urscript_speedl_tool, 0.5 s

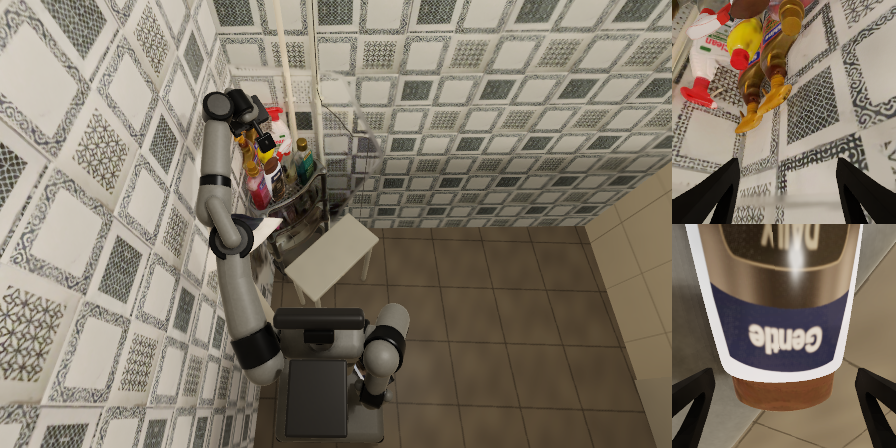R 169 1680 103, 2 100 -2, 87 -1 50, 89. L -261 739 711, -30 86 40, -78 2 -62, 59. Camera 1229, 0 88 47, 100 0 0

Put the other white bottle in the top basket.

speedl(in_tool([0.054, -0.004, -0.001, 0.01, 0.00, -0.01]), a=5) # right
rq_move(1) # right
speedl(in_tool([0.000, 0.000, 0.000, 0.00, 0.00, 0.00]), a=5) # left
rq_move(85) # left
